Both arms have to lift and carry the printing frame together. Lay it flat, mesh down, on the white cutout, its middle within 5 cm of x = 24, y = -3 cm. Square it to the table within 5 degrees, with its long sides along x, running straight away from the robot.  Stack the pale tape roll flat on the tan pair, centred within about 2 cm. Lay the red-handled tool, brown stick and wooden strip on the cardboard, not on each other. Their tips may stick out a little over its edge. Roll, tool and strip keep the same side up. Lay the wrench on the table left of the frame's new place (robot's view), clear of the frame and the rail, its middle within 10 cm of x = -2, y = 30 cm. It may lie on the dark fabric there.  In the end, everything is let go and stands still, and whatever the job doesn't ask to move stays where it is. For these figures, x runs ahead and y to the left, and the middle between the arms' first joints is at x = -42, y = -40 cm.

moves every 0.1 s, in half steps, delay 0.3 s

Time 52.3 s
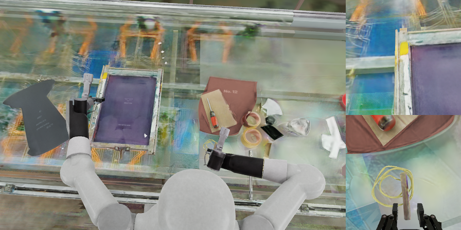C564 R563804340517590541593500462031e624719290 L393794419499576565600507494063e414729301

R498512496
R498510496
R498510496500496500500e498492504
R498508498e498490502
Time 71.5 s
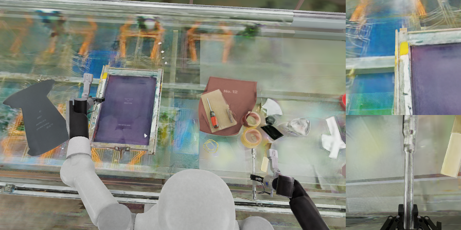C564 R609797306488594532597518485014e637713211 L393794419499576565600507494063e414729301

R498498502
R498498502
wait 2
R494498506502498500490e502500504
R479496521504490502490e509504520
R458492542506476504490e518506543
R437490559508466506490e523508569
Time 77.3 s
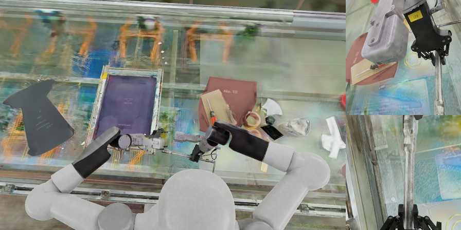C564 R528781325466594491523517596014e617700295 L498769343574563524494540409063e391722273

L510500461500510502500e498498494
L503498486e498498498
L500500496
hold
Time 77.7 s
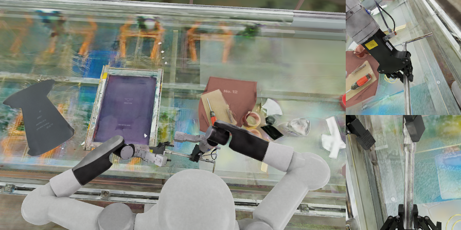C564 R528781325466594491523517596014e617700295 L503768327576564513480542412063e390721270

hold
hold
L510506502500500500480
L518514503500500500480
L524520503500500500487
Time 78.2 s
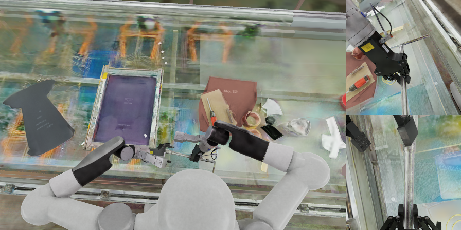C564 R528781325466594491523517596014e617700295 L503768326576564513479542412063e390721270

L524522503
L524520501
L522520501
L520520503
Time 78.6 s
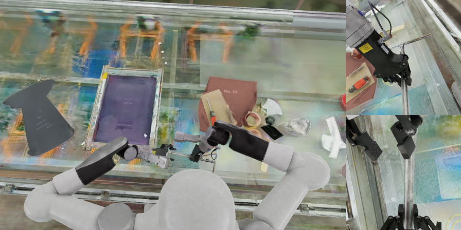C564 R528781325466594491523517596014e617700295 L506771327576564513479543412044e391723273

L516514501
L514512501
L514514501
L514516501
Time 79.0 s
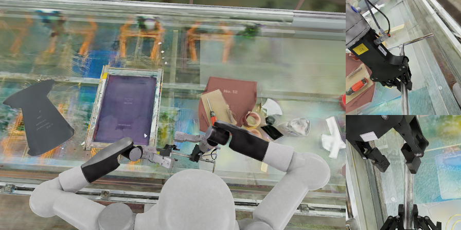C564 R528781325466594491523517596014e617700295 L510774327576564513479543412044e394726277

L514514501
L512512501
L512510501
L510510502
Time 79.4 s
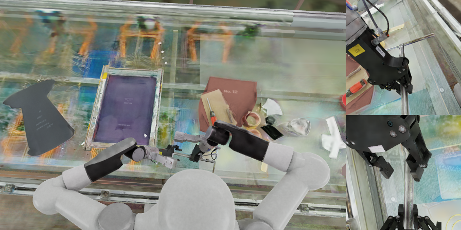C564 R528781325466594491523517596014e617700295 L513776328576564513479543412044e395728279

L508510502
L508510502
L508508502
L508508500
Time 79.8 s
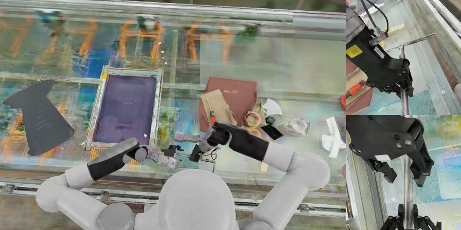C564 R528781325466594491523517596014e617700295 L515778328576564513479543412044e396729281

L506508500
L506508500
L506508502
L506508502
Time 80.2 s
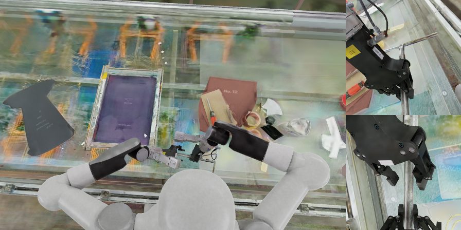C564 R528781325466594491523517596014e617700295 L517779328576564513479543412044e397730282

L506508502
L508508502
L508508500
L506508500
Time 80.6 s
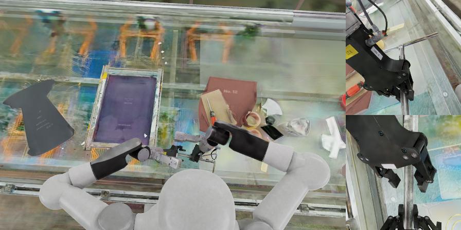C564 R528781325466594491523517596014e617700295 L518780328576564513479543412044e398731283

L504506500
hold
hold
hold
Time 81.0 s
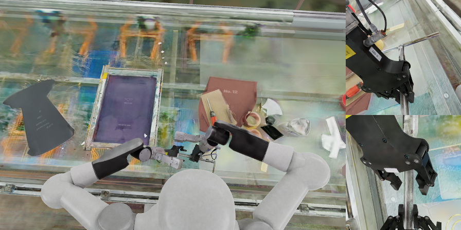C564 R528781325466594491523517596014e617700295 L519781328576564513479543412044e399732284

hold
L500500500500500500460
L500500500500500500460
L500500500500500500469
L498502498498502500489
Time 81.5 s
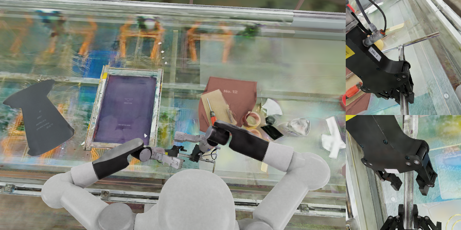C564 R528781325466594491523517596014e617700295 L519781328576564513479542412032e399732284

L498502498498502500491
L498502498500500500491
L500502498500500500491
hold
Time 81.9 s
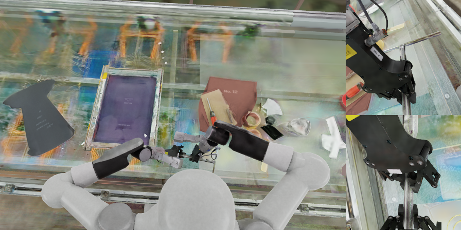C564 R528781325466594490523518596014e617699295 L519781329576564513479543412010e399732284

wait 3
R502500502502500500529
R502500502502500500529
R500500500500500500524
R496500492496498502507 L502492506
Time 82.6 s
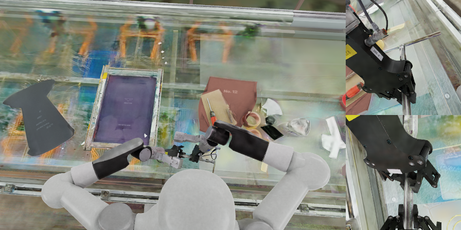C564 R528781325466594491523518596016e617699295 L519781329576564513479543412010e399732284

R496500492 L502492506
L500494504
L500494502
R504490498 L502496502
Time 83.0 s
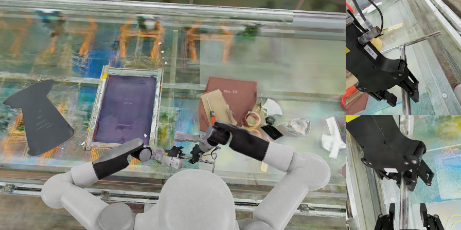C564 R528781326466594491523517596041e618699294 L519782328576564512479542412010e399732284

R508478500
R512472503
R510470503e499456488
R510470503e495450486
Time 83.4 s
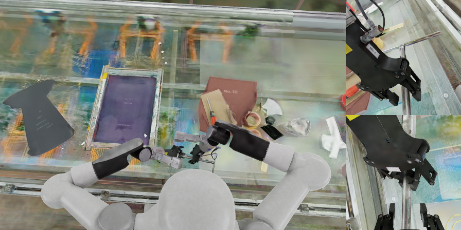C564 R529779325466593490522518596042e618698294 L519782328576564513479542412010e399732284

R512470507
R512470505
R512470505
R508482506e495468488
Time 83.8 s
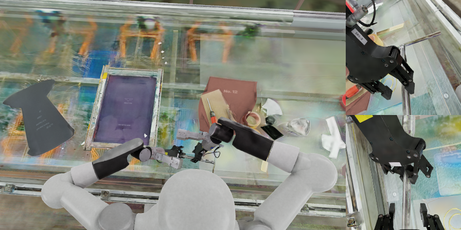C564 R531774325466593490522518596042e618692292 L519782328576564513479542412010e399732284

R504494504e492472494
R504498504
hold
hold
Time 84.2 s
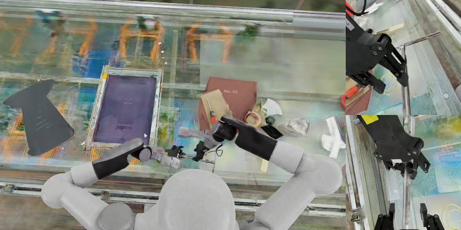C564 R532770326466593490522518596042e618688290 L519782329576564513479542412010e399732284

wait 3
L489504511498496502491e496494498
L454518540498484506491e488480491
L402536583497466512491e473460477
L342546620495446516491e464444462
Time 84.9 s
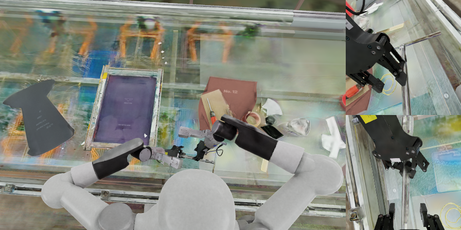C564 R533769326466594491522518596042e618686289 L519782329576564513479542412010e399731283

L283542643497430518491e457434444
L221532646499416518491e456432426
L312516587500446510491e473458449
L283506571502440510491e477464439
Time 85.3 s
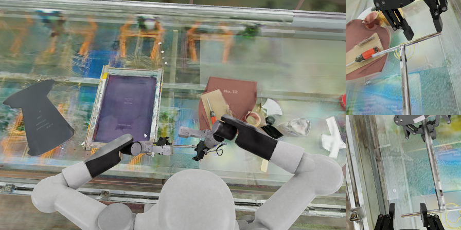C564 R533769326466594491522518596042e618686289 L496788347565570531502539408010e394724279

L199500563504414506491e474462413
L254500546504434510491e481474431
L260498504504436506491e489484430
L202498471506414500491e490490410
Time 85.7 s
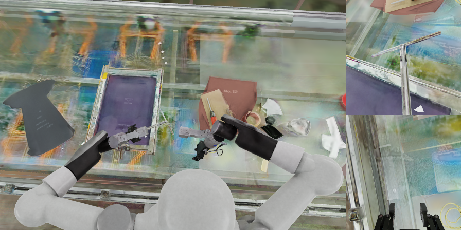C564 R533769326466594491522518596042e618686289 L439791370531573561551542425010e388714265

L258506466504434504491e492492428
L300514434502444500491e499506434
L283514409506430496491e502518424
L256526378504422496491e506524418
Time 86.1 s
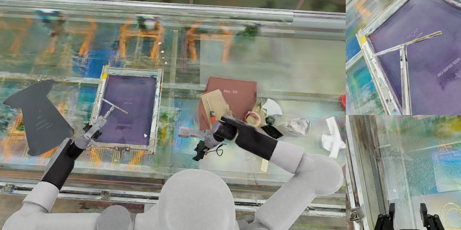C564 R533769326466594491522518596042e618686289 L395791368501571571577545454010e385711251

L343532394502444494491e507522442
L410522430502466496491e506514466
L468512470500488498491e503506486
L494504492
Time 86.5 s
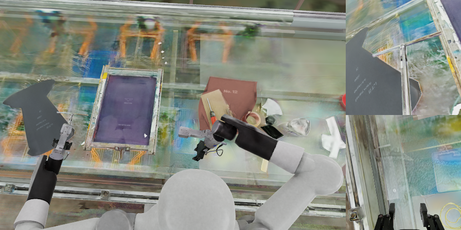C564 R533769326466594491522518596042e618686289 L354795350471569566590543494010e386713238

hold
hold
hold
hold
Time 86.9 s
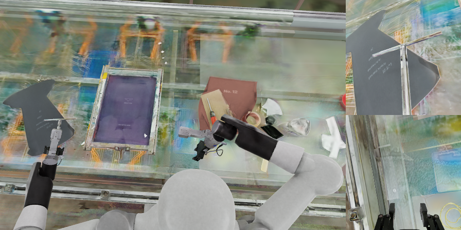C564 R533769326466594491522518596042e618686289 L347797344466570563591542503010e386715234

hold
L500510498
L500516498
L500520500
L500518502
L502516502
L502514500
L502514500
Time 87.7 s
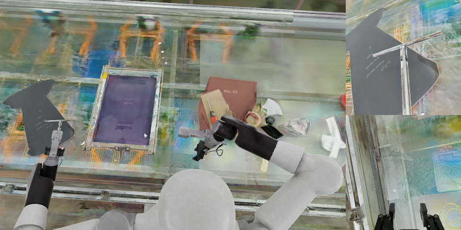C564 R533769326466594491522518596042e618686289 L347800344466569563591542503010e386715235

L500514500e497486518
L500512500e497484518
L500512498
L500512498
